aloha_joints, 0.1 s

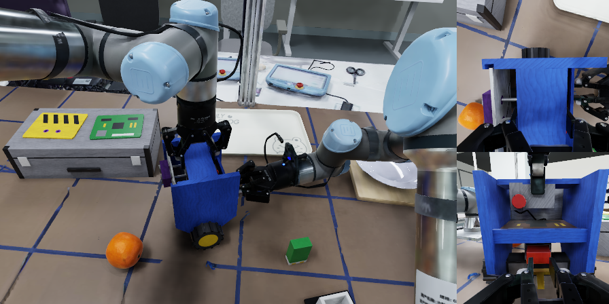R joints 93 -48 95 -66 -18 -164, 482 37 81, -34 93 -10, 94 35 0, 26. L joints -106 -96 -106 -68 91 -34, 453 110 189, -1 1 -100, 33 -94 -1, 61. Camera -30 24 642, 76 3 -65, 7 -100 4
[-1.850, -1.671, -1.845, -1.194, 1.588, -0.598, 0.70, 1.616, -0.831, 1.661, -1.151, -0.320, -2.854, 0.30]

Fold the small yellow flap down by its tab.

[-1.850, -1.671, -1.845, -1.194, 1.588, -0.598, 0.24, 1.615, -0.831, 1.682, -1.222, -0.327, -2.806, 0.30]
